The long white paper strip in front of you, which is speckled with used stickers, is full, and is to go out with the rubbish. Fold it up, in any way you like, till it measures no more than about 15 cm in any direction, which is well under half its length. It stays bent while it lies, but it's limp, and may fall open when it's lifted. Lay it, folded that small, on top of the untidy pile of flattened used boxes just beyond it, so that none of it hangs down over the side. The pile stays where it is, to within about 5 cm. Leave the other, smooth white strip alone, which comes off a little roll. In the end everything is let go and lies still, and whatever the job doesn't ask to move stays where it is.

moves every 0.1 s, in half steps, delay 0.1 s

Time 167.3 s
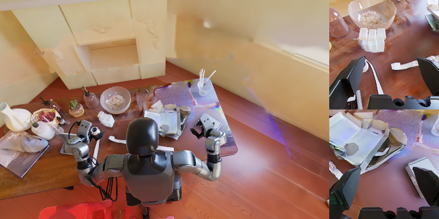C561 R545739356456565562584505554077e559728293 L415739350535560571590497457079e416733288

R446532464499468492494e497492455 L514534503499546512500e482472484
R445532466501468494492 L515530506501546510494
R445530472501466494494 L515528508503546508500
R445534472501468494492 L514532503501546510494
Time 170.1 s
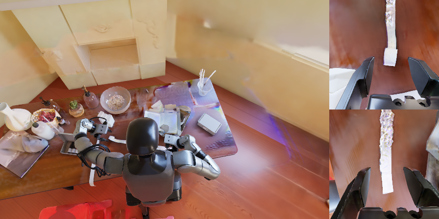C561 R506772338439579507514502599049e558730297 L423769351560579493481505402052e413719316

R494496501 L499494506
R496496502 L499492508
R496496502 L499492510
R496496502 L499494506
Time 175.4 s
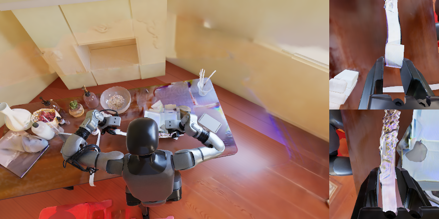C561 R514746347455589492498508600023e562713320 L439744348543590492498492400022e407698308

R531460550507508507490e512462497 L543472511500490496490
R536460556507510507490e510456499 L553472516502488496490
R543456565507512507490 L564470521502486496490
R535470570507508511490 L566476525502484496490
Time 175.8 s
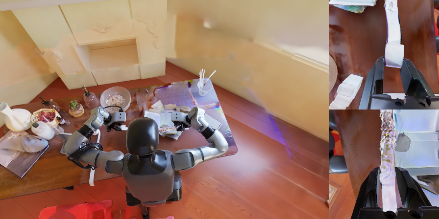C561 R521740355452588496504507600023e564708320 L447739352545589497506494400022e408699313

R532480576509506509490 L569482532503484494490e524508557
R530488578509504509490e487486527 L569486534505486492490e528508555
R528490575509506507490e487484529 L569492534503486492490
R525492569507504509490 L569496536503484490490
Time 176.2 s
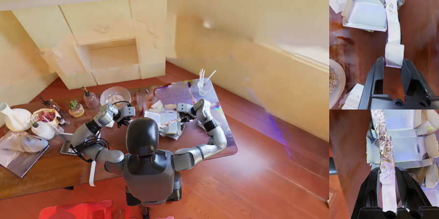C561 R526738367448586500509505599023e562706323 L459736358548588505515497401022e413701322

R521492569507504511490 L572492542505484490490
R515492546508502505490 L545490527505488492490
R499494530508504505490 L547490527507492491490
R476496520507504507490 L557492530509494487490
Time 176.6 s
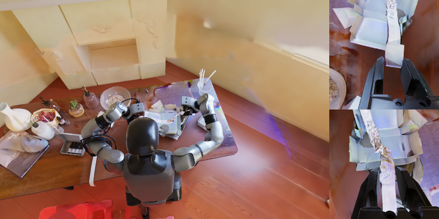C561 R529739376445583503512504599023e559705328 L470736364550586511523499403022e420704332

R467492523507504511490e495490508 L573492532508496485490
R458494520509504513490e495488508 L571492534508492485490
R450494517508504515490 L573492536510492483490
R450496515506504515490 L567492531510494483490
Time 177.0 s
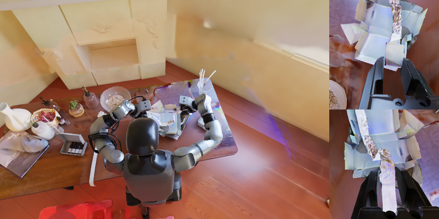C561 R524740378442581506515503599023e558705330 L482737369556582516526501404022e427709337

R446496518506506515490 L563492531512492481490
R439498522508508517490 L563492533514490481490
R441508524512514517490 L559502530518482480490e536540504
R449516527516522520490 L547510529522472482490e533552493
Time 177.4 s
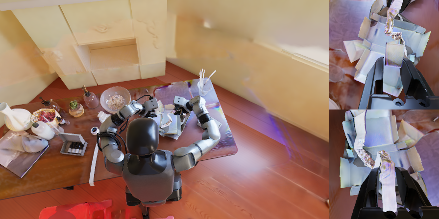C561 R516744380437577510520504598023e556709331 L493738374561575524533503406022e435715339

R457520530518526520490 L540526516520472482490
R459514530520524518490 L537530510520476482490
R467504529518520516490 L525524513518480486490
R475500523515514512490 L517518512517484490490
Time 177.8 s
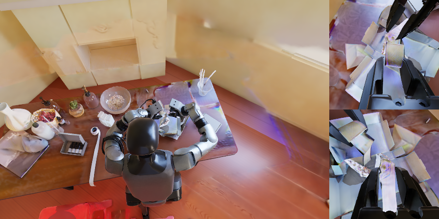C561 R509752382433571524534501594023e555716329 L498746376561568540549507413022e440725336

R480494522513512511490 L515512510517490492490
R482494518511508509490 L516512504515494492490
R484492516511506509490 L516506504513496491490
R484490514511506507490 L516502502511496491490
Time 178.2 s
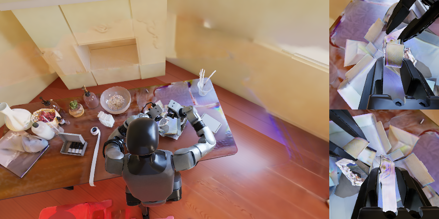C561 R507755384433568531541499591023e554719328 L499752378559564549557511418022e441732332

R486486515511504507490 L516498502509498493490
R487484513509502507490 L516496500509500493490
R485484510509502507490 L518496498509500493490
R483486510509502509490 L518498498507500493490
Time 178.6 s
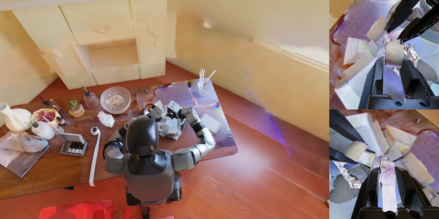C561 R507757385434566536545497589023e553721327 L499754379557562554560513421022e441734330

R483486510507500507490 L518496498507500493490
R485486506505498507490 L516490500507502493490
R485486504506496505490 L518486498507504493490
R487484505506496505490 L516484500507504495490
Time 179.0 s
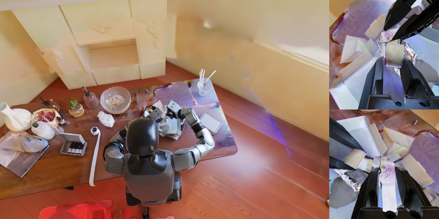C561 R506757386434565538547496588023e553722327 L499756378556561555562513422022e441735328

R488486503504496504490 L514484500505504494490
R488486503504496504490 L514484500505504492490
R488486503504498504490 L514482498505504492490
R490488503504498504490 L514482500505502494490
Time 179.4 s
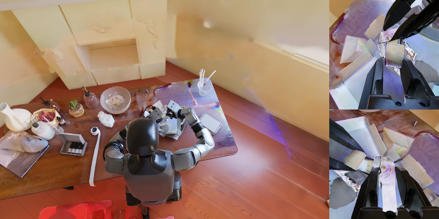C561 R506757387434564539547496588023e553722327 L499756378556561555562514422022e441736328

R490488501 L514484500505502494490
R492492499 L512486499503504494490
R492494497 L510488499503504494490
R492496497 L510490497
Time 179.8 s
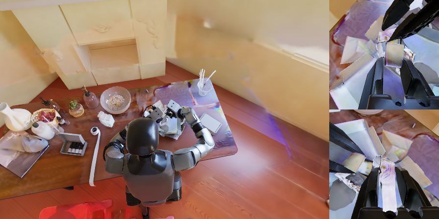C561 R505756387433563540548495588023e553722327 L499756379557560556562514423022e441736328

R494498497 L508490499
R494500495 L508492499
R496502496 L508492499
R496502496 L508492499
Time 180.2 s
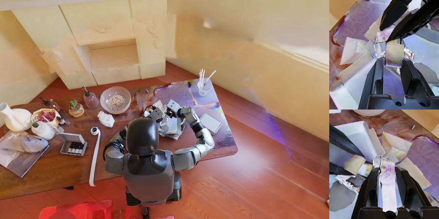C561 R505755388433562540547494588023e553722327 L500755378558560556561514422022e441736328

R496502496 L506494499
R496504496 L506494499
R496504496 L506494501
R496504496 L506494501
R496504496 L506494501
R498504496 L506494501
R496504496 L504494500
R497504494 L504494500
R499506494 L504494500
R499506494 L504496500
R499506494 L504496500
R499506494 L504496500
R499506494 L504496500
R499506494 L504496500
R499506494 L504496500
R499506494 L504496500
R499506494 L502496500
R499506494 L502496500
R499506494 L502496500
R499506494496498500518 L502496500502500500519
R499506494496498500518 L502496500502500500519
R499508494496500500515 L500500500500500502516
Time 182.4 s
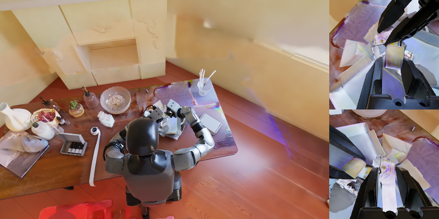C561 R504755387432562539546495589031e553722327 L502753378561556556560513421031e441736328

R510504505 L480526500493496509500
R510504505 L482524500493496509500
R510502505 L486518500495496506500
R508502505 L490514499495498506500
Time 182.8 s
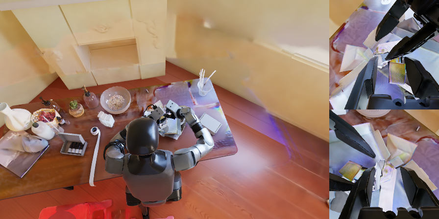C561 R503755386431562537545497589039e553722327 L502753379560557556560514421040e442736329

R516490500 L489496493
R523478492 L483484486
R532456483502500500507 L475458475502500498507
R535440478502498502507 L469444467502500498507
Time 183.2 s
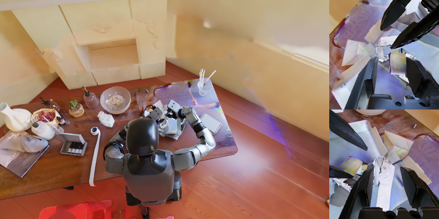C561 R507754386433563539547496588041e555720326 L499752377559559556561514422041e441735329

R541428474502498502509 L460434459500500498508
R543420472502498504506 L459430455500500500505
R550410467502500504508 L451420448500502500508
R554402466502500504505 L448412440500504500506
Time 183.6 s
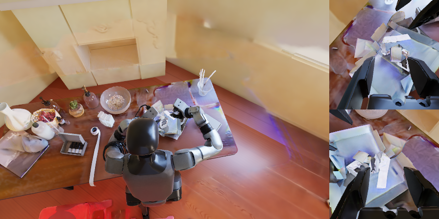C561 R515743381433563539547495588051e561714322 L492741372557558558562515423051e439734329

R535428478 L469442450496506496500
R513460491 L495472467493506493500
R500486498 L507494489495504493500e492494499
R502494500
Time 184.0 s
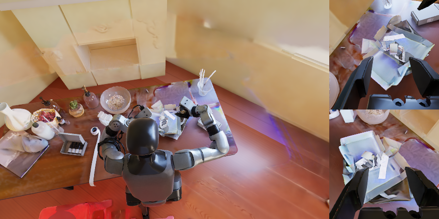C561 R520732378432562539546496589054e564708318 L487731365559558557561515422056e432727332

R504496500
R504498500
R504498500
hold
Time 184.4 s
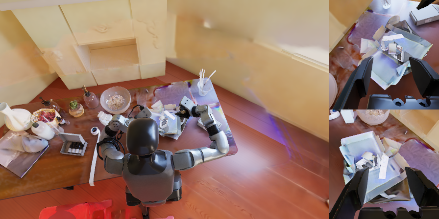C561 R520732378432562539546496588054e565708317 L487731365560558556560514421056e431727332

hold
hold
hold
hold
